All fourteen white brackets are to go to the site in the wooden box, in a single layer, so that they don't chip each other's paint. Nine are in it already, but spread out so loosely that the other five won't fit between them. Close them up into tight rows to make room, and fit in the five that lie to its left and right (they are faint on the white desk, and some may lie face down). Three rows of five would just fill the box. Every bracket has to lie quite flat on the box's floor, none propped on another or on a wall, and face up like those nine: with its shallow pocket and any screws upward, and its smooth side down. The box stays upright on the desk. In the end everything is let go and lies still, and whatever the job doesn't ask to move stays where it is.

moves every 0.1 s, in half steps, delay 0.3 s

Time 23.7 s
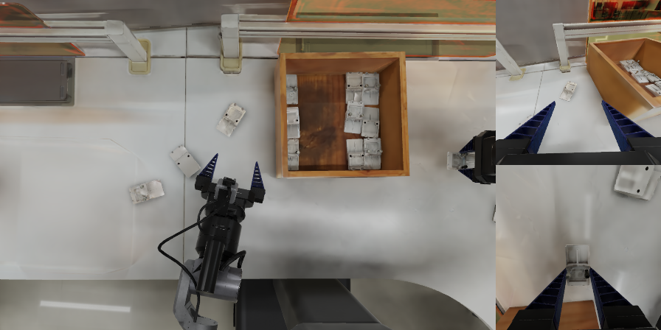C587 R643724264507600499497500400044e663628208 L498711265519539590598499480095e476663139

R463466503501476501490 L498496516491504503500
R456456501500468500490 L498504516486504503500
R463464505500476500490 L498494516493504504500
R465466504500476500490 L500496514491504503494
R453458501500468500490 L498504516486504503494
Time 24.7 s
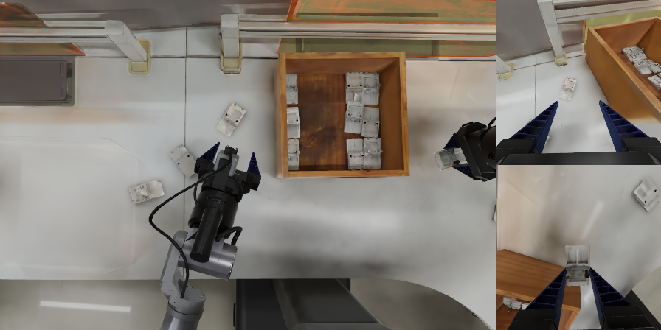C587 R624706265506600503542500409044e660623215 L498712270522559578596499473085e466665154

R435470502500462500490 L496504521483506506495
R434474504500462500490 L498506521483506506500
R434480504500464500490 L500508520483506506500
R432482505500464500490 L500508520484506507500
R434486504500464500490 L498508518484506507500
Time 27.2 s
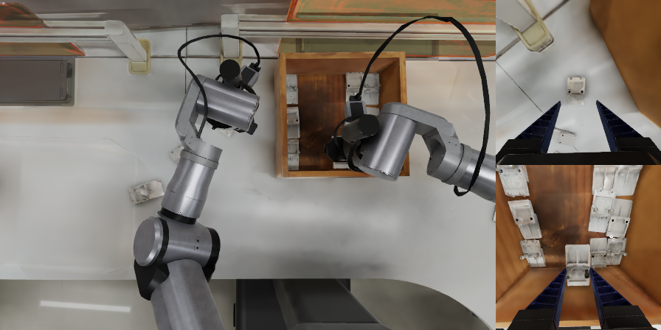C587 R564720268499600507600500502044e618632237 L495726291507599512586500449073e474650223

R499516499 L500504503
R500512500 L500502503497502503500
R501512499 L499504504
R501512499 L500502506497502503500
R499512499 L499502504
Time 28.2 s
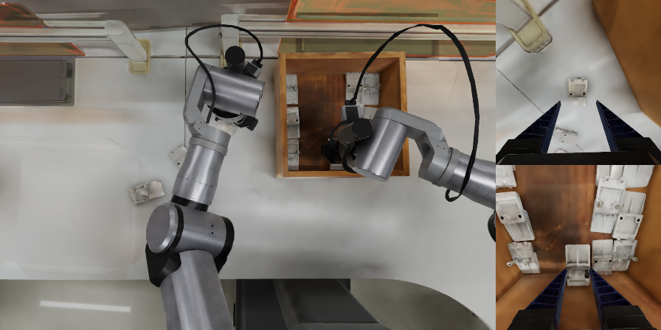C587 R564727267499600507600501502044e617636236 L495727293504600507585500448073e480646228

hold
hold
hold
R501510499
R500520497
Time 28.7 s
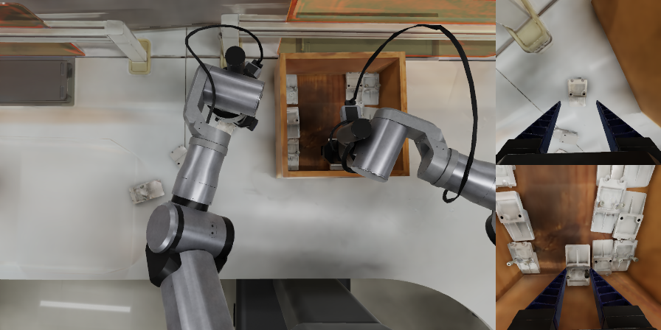C587 R564727267499600507600500503044e617637235 L495728292504600507585500447073e480646228

R500522494
R501514496
R501510499
R499512501
R499514499
R501514499
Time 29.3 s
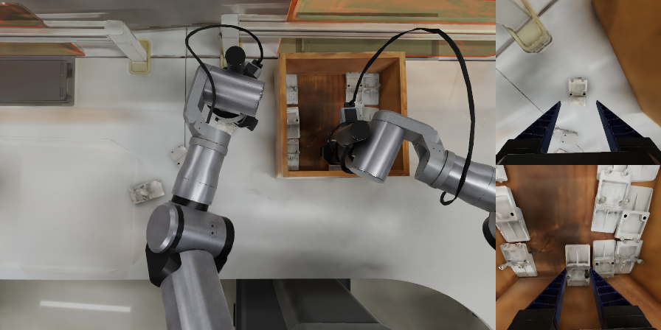C587 R564730267499600507600501502044e616638234 L495728293504600507585500447073e480646228

R501514499
R500510500
R499506499501500499514
R499502499501500499507
hold
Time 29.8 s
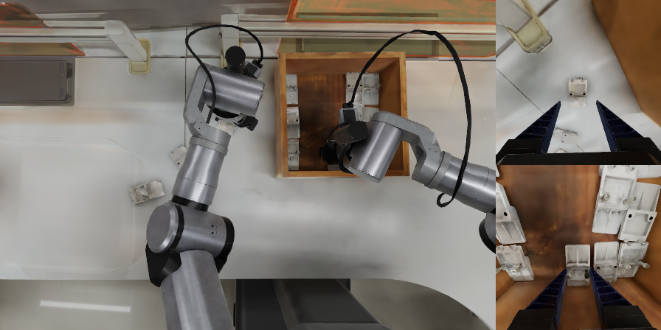C587 R564733267499600507600501502044e615640234 L495727293504600507585500447073e480646228

hold
hold
hold
hold
hold
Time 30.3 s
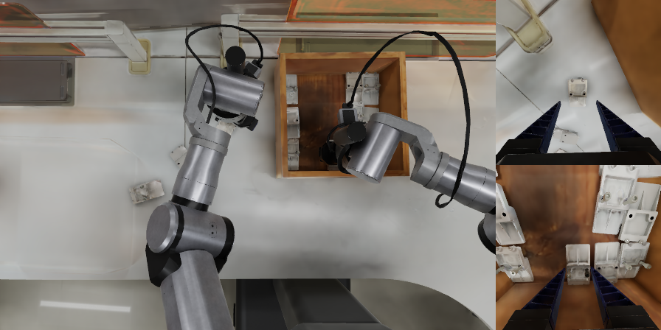C587 R564734267500600507600500502051e615639234 L495727293504600507585500447073e481646229

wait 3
R500472500 L501510507497504500500
R500446500 L503520511497506500500
R497426508501500501505 L503520506
R496424507500500503505 L500518497
R496432507 L500516497
R499432507500500500509 L500516497
R499428507500500500509 L500516497
R497430508501500501505e507476507 L501514499
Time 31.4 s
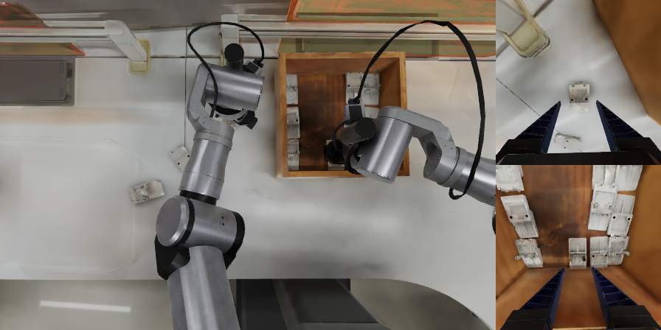C587 R564720267500600507600500502055e618634236 L495731294504600506584500445073e485644231

R497454506e506486503 L500508500
R497462503501500501508 L499508499
R500462503500500500508 L500508497
R497462506 L501508499
R499470504 L500506500
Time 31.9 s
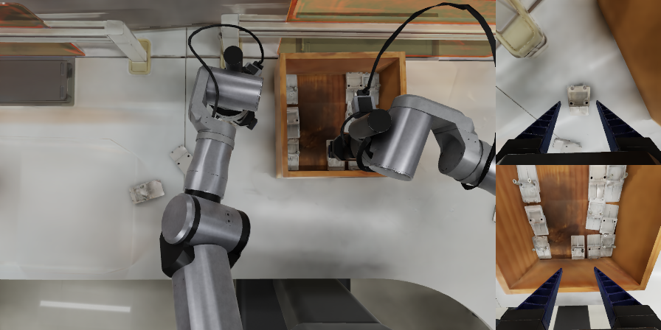C587 R564705267500600506600500502065e620628238 L495734294504600506584500445073e487643232

R499476504 L500506497
R500480503 L500504497
R500482503e506474506 L500504497
R500484503e506472506 L500506497
R500486506 L500506497
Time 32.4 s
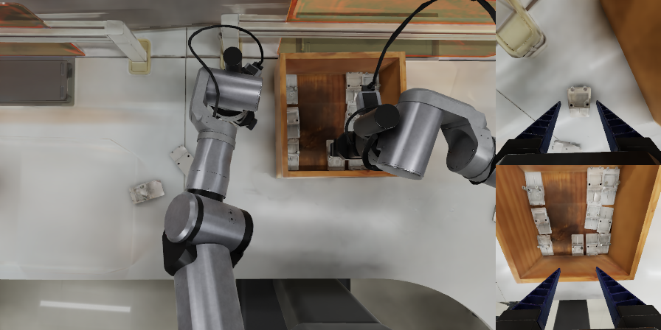C587 R564698268500600506600499503071e620624240 L495736294504600506584500445073e488643232

R499486501
R500486503 L501502499
R500490503
R500496503
hold
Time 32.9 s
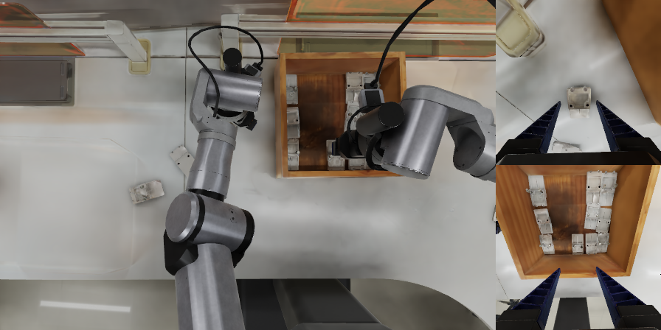C587 R564695268500600506600499503071e621621241 L495736294504600506584500445073e488643232

hold
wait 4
L500502500500500500460
L500502500500500500460
L500500500500500500469
L500498503500500500484
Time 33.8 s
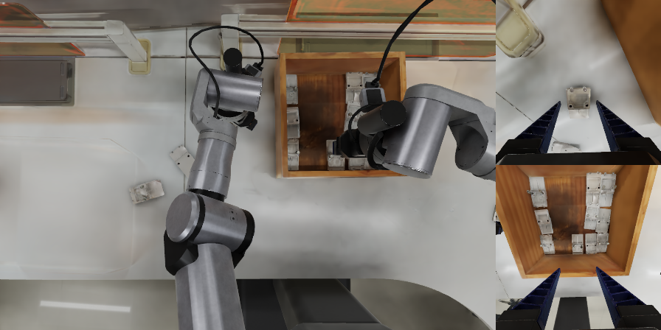C587 R564694268500600507600500502071e621620241 L495737294504600506584500445066e489643232

L500498503500500500484
L501498501500500500484
R514498503 L501468501
R531498506503500500500 L501440499
R523500503 L500458503
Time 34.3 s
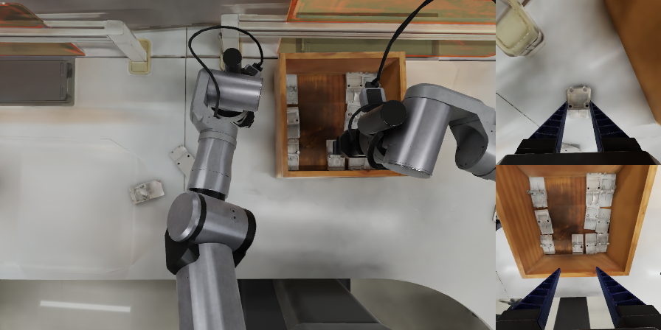C587 R564694268500600507600500502071e621620241 L495737294504600505584500445044e488643232

R517502500 L510460499503496500490
R520502503 L514444492500490500490
R524502504 L516438499501494499490
R523502503501500501500e523486495 L520440497501492499490
R523502503e524484496 L524438490500486500490
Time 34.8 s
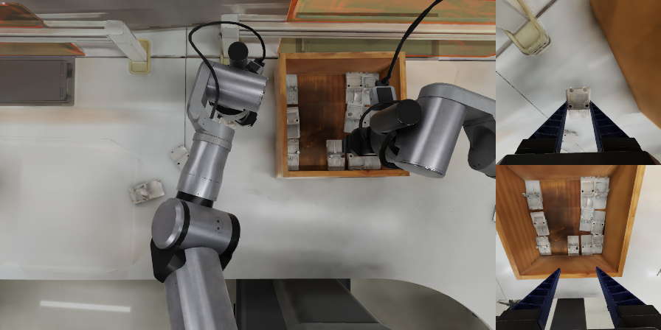C587 R569694270500600508600500502071e625619240 L496726293503600505585500448044e482644230

R527502502 L530434490500486500490
R516500499 L518456496501492499490
R517502500501500499500 L527458496503490500490e490484507
R520502503 L535450485500484500490e490480510
R525502503 L543442486501486501490
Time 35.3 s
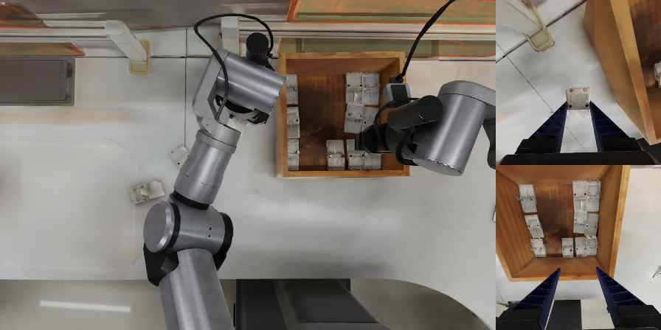C587 R575694271499600509600500502071e631617238 L502710291503600506590500456044e480644230

R516502502 L527462493501490501490
R518502502 L537472489501490499490
R528502503503500500500 L548470481500484500490e503482511
R524502502 L541476488500490500490e496476513
R523502503 L535482490501492501490
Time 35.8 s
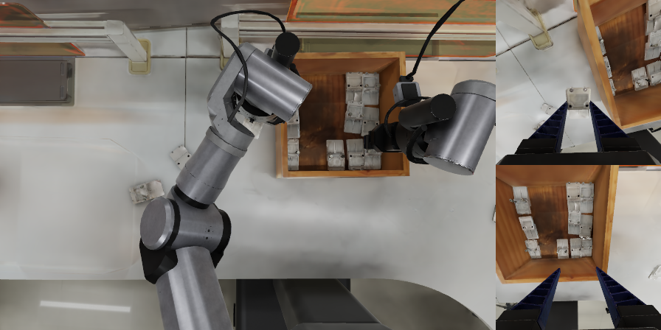C587 R580694272500600510600500502071e634616237 L510700288502600506595500468044e479641232

R530500504 L551484481500486500490
R540500506503500500500 L567488474500486500490
R535502505 L565492475501486501490e520486511
R537502506 L564496474500488500490e520484511
R537500506 L562496478501488501490
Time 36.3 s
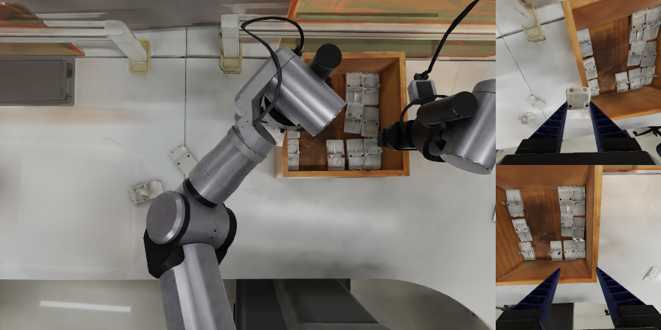C587 R587694273500599511600500502071e640615234 L522695282501600506598500481044e483639233

R537500506503500500500 L565500475500486500490
R537502506 L565502475500486500490
R538502505 L557516478501488501490e525488509
R537502506501502501500 L551530478501490501490e520486509
R537502506 L528548486500492503490
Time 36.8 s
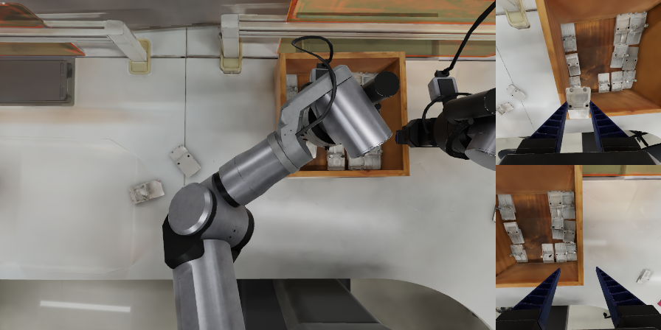C587 R597693275500599513600500502071e646614231 L539694275500600506600500495044e490638235

R538502505503500500500 L520562489
R540500506 L504572493
R538502505 L499572493e496508496
R534502506e516508485 L496566496e493502499
R530502504501502499500e513508487 L493554501
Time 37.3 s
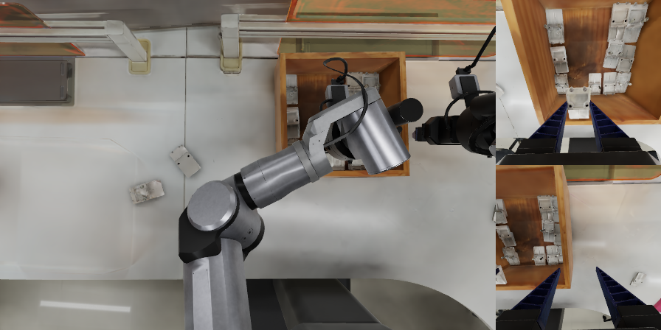C587 R607693277499599515600500502071e652613226 L549705271500600507600500501044e495639235

R525502503 L496544501
R513502502 L497526497
R510502501 L497522500
R513500502 L499522501
R513500502 L496524499
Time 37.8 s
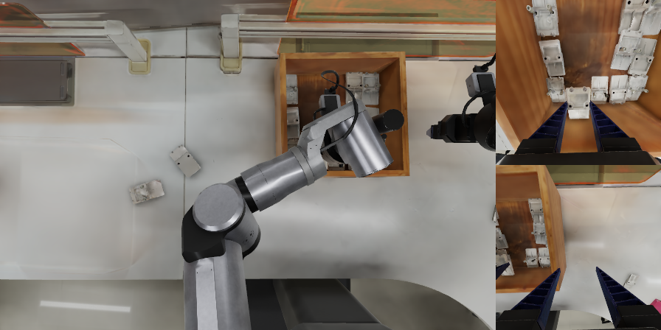C587 R614693279500599516600500501071e655613223 L549719270499600507600500502044e496642233

R508502500 L497520500
R508502500501500501500 L497516500e499494504
R508502500 L497514500e499494504
R507502499 L496512507
R504502499 L499512504
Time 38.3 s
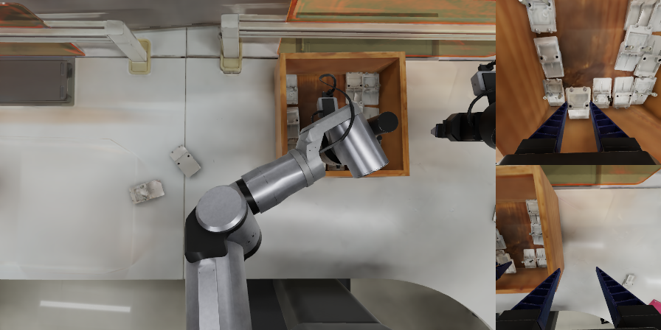C587 R617693279500599517600500502071e656612223 L549724269500600506600500502044e497644232

R506502500 L499512501
L497508500
L496504501
L497502503
hold
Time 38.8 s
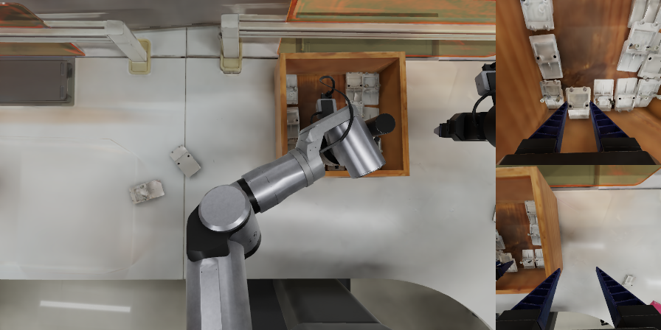C587 R618693280500598517600500502071e657612222 L549726270500600507600500502044e497643233

hold
hold
hold
hold
hold
L500510500
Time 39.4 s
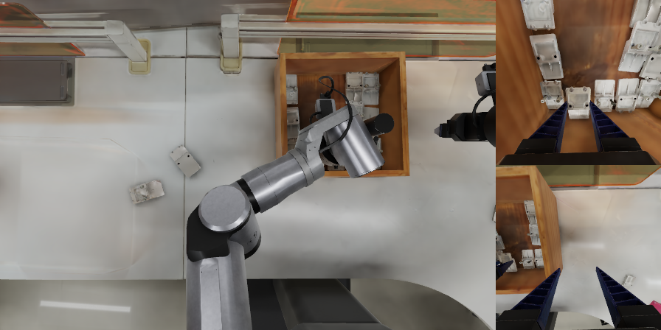C587 R618693280500599517600500502071e657612222 L549727270499600506600501502045e497644232

L500518497
L499522496
L500514497
L499512499
L499512499
L499516499
L499516499
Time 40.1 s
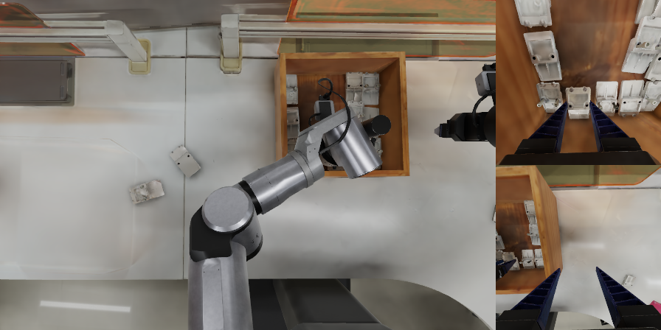C587 R618693280500599517600500502071e657612222 L549730270499600507600501502045e498645232

L499514499
L499508499500498500514
L500502497501498499507e496494504
Le494494506
L496500501
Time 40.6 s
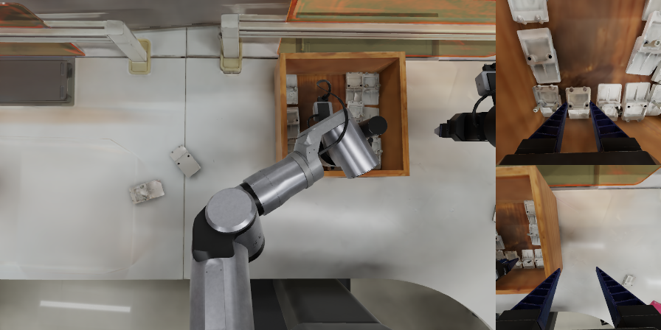C587 R618693280500599517600500502071e657612222 L549733270499600507600501502045e499646231

hold
hold
hold
hold
hold
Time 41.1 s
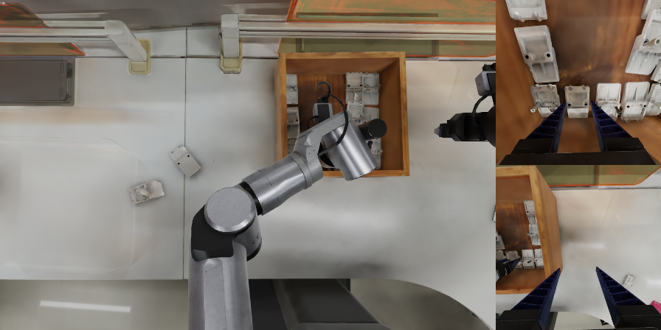C587 R618693280500599517600500502071e657612222 L549733269500600507600500502051e498644232

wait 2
L500470500
L500440500
L504408504
L510392504
L508384509
L507382507
L480396503501498499507
L456412501501492499507
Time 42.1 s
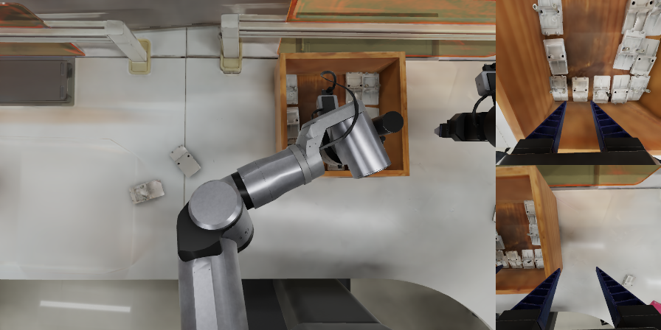C587 R618693280500599517600500502071e657612222 L548714270499600507600501503050e493638235

L439452498501490499505e432460502
L441478497503490497500e429464497
L432498494503490500500
L436506490503490500500
L435514488500490500500
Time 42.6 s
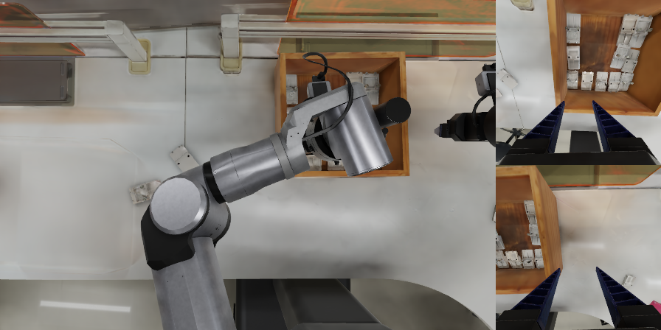C587 R618693280500599517600500502071e657612222 L538694270499600507600500510057e482628238

L438516491501490499500e441488477
L436522492501488499500e442486476
L436526490500488500500
L438528488500490500506
L438528491500490500506
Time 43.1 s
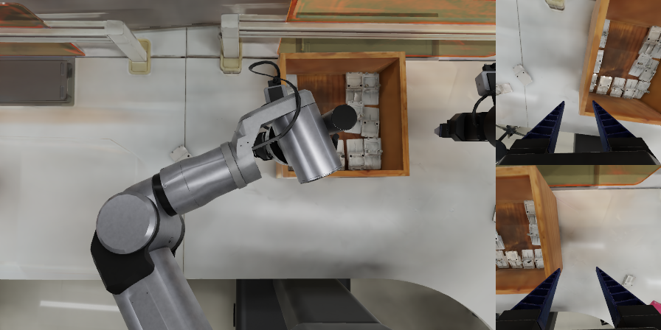C587 R618693280500599517600500502071e657612222 L520696269498600510598500520058e466625233

L439528492501488499500
L439530492501488499500
L439532492500488500500
L439532492501490501500
L438530494503488500500
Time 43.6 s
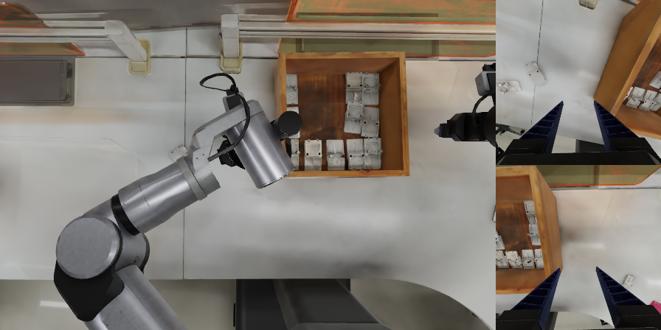C587 R618693280500599517600500502071e657612222 L503703268496599510595501531063e453624225

L439530492501488499500
L439532492500490500505
L438532494500488500505
L438532494503488500500
L438532494503488500500
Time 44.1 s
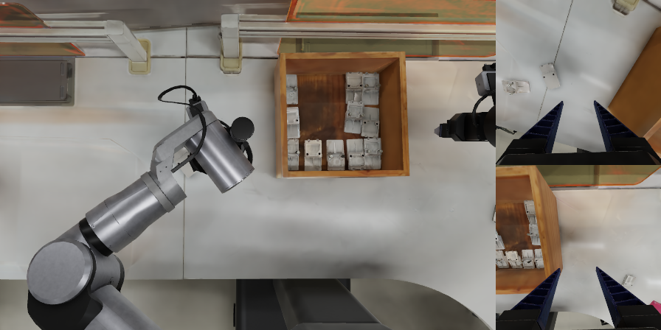C587 R618693280500599517600500502071e657612222 L486711266495599511591501541064e445624217

L463520494500494500500
L470518496500494500500
L470520498501492499500
L463524494500492500500
L480514497e497512489
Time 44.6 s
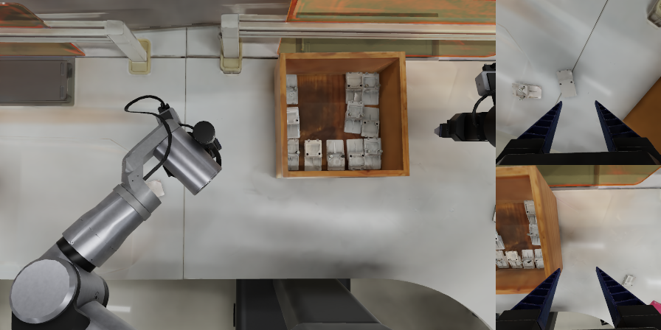C587 R618693280500599517600500502071e657612222 L472717265493599511587501549068e440623211

L489516497500496500500e500516492
L494520500
L493520499500496500500
L494518500500496500500
L497518497
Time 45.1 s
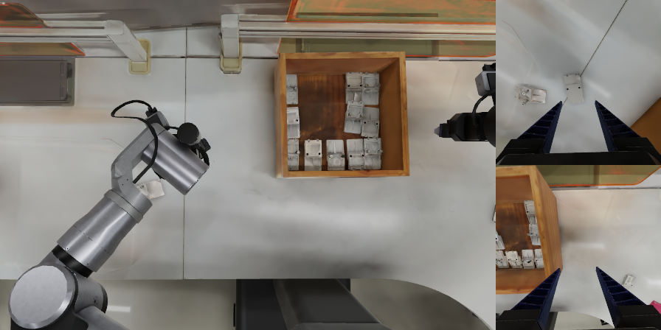C587 R618693280500599517600500502071e657612222 L466722265492599511585501553068e439625208

L497516497501496499500
L496516499
L494514497
L500510497
L503506497
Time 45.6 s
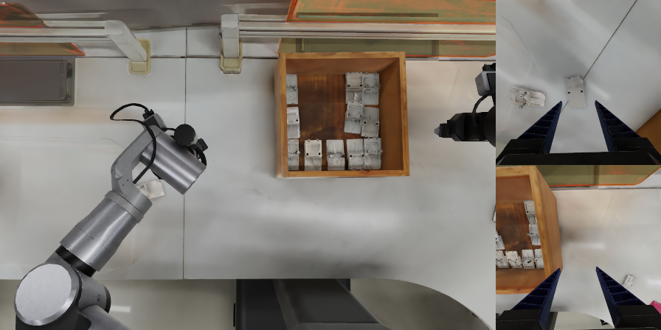C587 R618693280500599517600500502071e657612222 L464725265492599512583500556068e440627208

L504502499
hold
L504502499
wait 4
L501516496500492500500
L500528492500488500500
L499530487497488500500
L497516494497492500500
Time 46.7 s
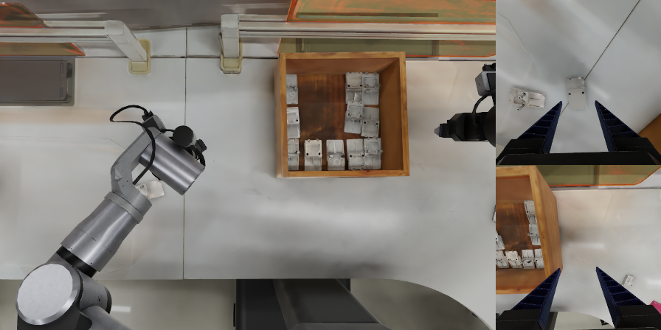C587 R618693280500599517600500502071e657612222 L464727265492599512582500557068e440628207

L499514499
L497516500
L499516499
L496514499
L499516499
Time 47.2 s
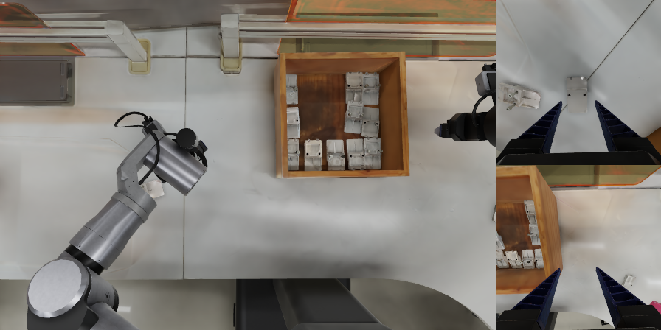C587 R618693280500599517600500502071e657612222 L464733263491599510578500563068e441631207

L499516499
L499510499
L496504499
L497502500
hold
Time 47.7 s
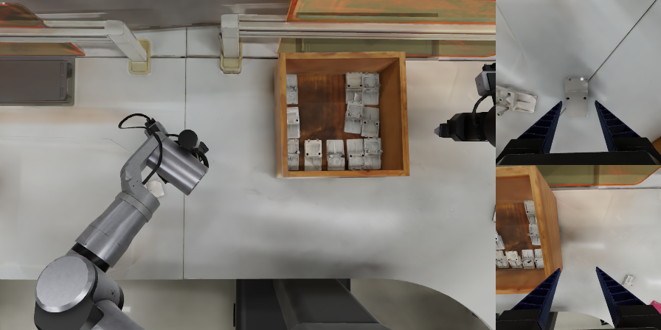C587 R618693280500599517600500502071e657612222 L464736263491599510578500563068e442633208

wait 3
L496500499501500501486
L494500497500500500486
L499500496500500500465
L499500499500500500473
L501500499500500500484
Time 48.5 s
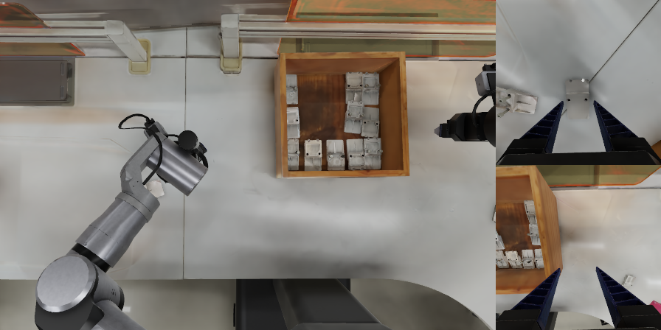C587 R618693280500599517600500502071e657612221 L464737263491599511578501562059e442634207

L501500499500500500484
L500500500500500500484
R484496498503500511500 L500470500
R472492497504500524500 L503440500
R472490497503500525500 L521428507507504490490
R473492498503500523500 L538432510513508485490
R479494498504500518500 L532448504510508487490
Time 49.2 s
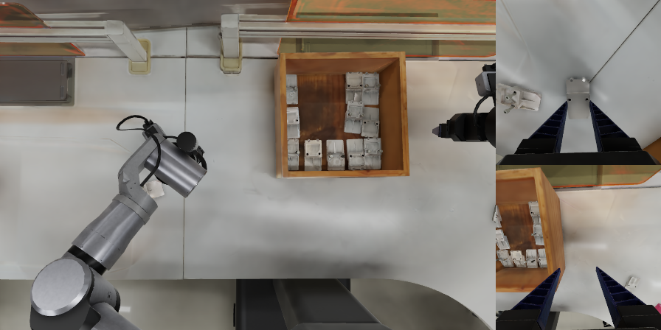C587 R616693279494598518600506502071e658612220 L463733262490599510578501563045e441631206

R479494498504502518500 L544456505511510483490
R475492497503502523500 L554454506517512478490
R480494500501500518500 L544464505513510482490
R483494500503502517500 L544464505511510480490
R475492500504502521500 L554456506516512476490
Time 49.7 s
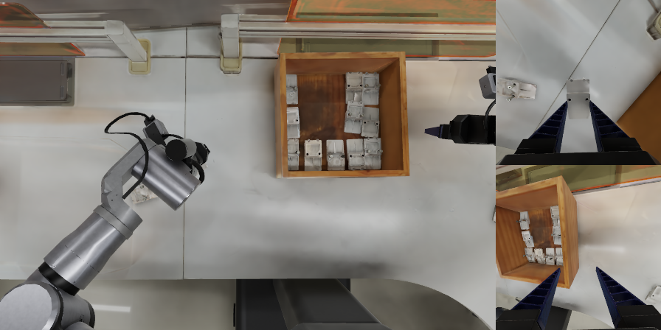C587 R609691279474594521597526501071e662613215 L472719263504598520581485557045e435622202

R480494497503500517500 L541464505513510482490
R480494497503502517500 L544466502510510482490
R476492498501502521500 L554458506513512476490
R482494498500502517500 L544464507511510480490e494498483
R482494501503502517500 L542466506509508480490e496504484
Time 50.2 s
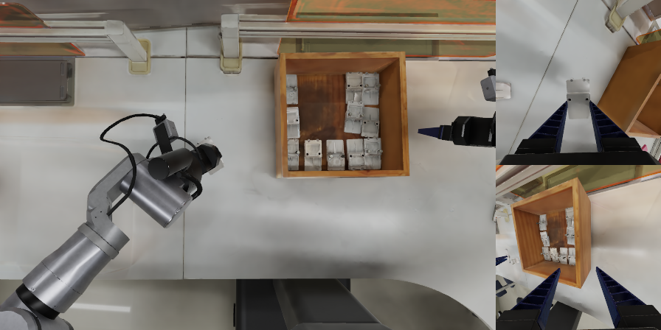C587 R604690279459588523591542501071e665614211 L483709264524592529581464546045e432616196

R473492498504502521500 L557460506512510475490
R482496498503502517500 L545468506511508480490
R479494498503502520500e503526483 L542474503509508480490
R472490500503504525500 L555468505510512476490
R469490497501504530500 L561466510510512473490
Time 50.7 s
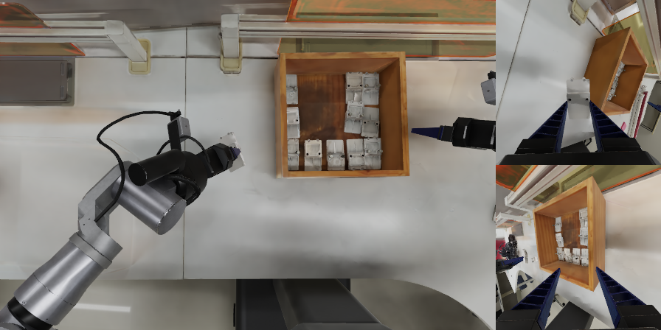C587 R598688278445579526582557501071e667617207 L496700266545582535576444534045e431616193

R469490500503504528500 L561468510510510473490
R469492500503506528500 L562472509509510472490
R467490498503504528500 L564472508509510472490
R470490498503504528500 L562476509509510472490
R469490500501506530500 L564478508507512473490
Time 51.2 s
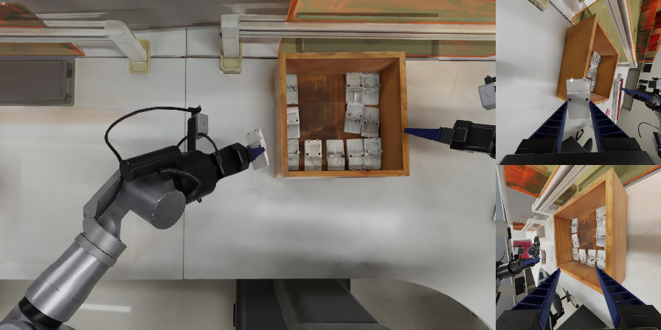C587 R590685278428563529566575501071e667624203 L511692267566567535564426520045e432623192

R470492498500506528500 L565480509506510472490
R470492498501504527500 L566476510506510472490
R470490501503504528500 L566478510504512470490
R470490498501506530500 L565478512504512470490e554568517
R470490498500506528500 L565478512503510472490
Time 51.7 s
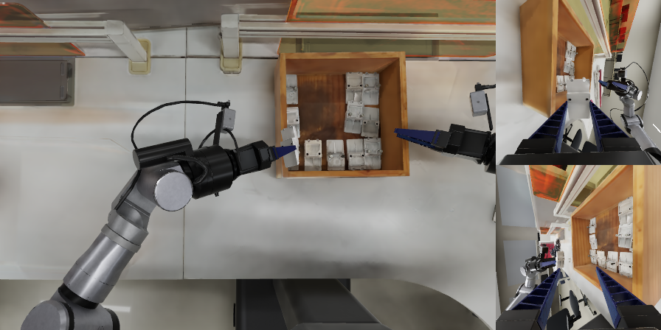C587 R581682277416542533545589501071e664635198 L528687268584545531545411509045e439639193

R469490497500504528500 L565476512503510472490
R472490497500504525500 L561478510504510473490
R479494498500504523500 L549482510503508477490
R483494500498502518500e469536488 L540486509500506483490
R489498500499502510500 L521490507501504490490
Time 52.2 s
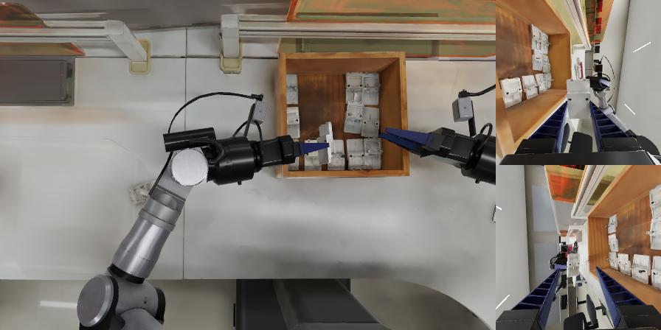C587 R573679277409519537521598501071e658648194 L546681269595521522521402502045e452654198

R493496501500502508500 L518492504501504493490
R492496500500502508500 L520490506500504492490
R490496499500502508500 L523488503501504490490
R493496499501502507500 L517492503500502492490
R494498500500500506500 L514494503500502494490
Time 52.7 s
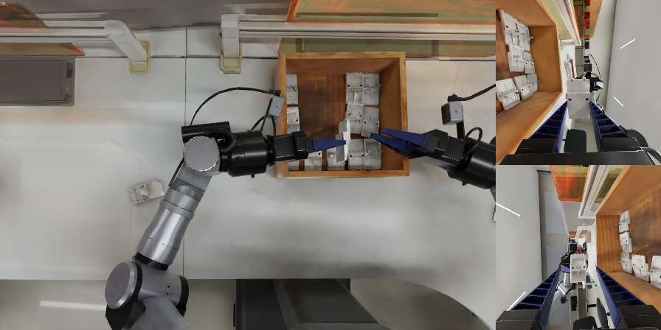C587 R569678277408508539508600500071e652655192 L553679270598509518509400501045e460659202

R494498500500500506500 L513494504500502494490
R494496500500500506500 L511492503500502494490
R494496500500500506500 L511492503500502494490
R494498500500502506500 L511492503503502494490
R497498500 L508494503
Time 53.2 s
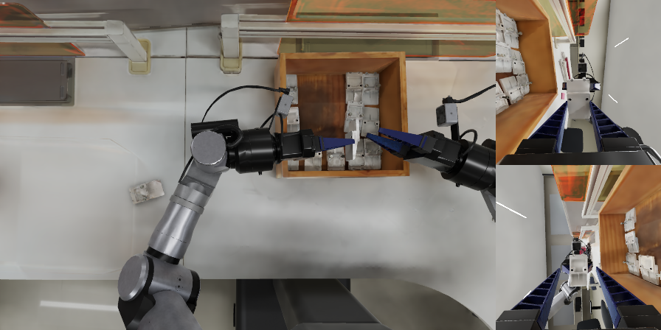C587 R567678276408503540503600500071e650657191 L557678271599503515503400501045e465660204

L503496503
L500494503
L501494501
L501494501
L501494501
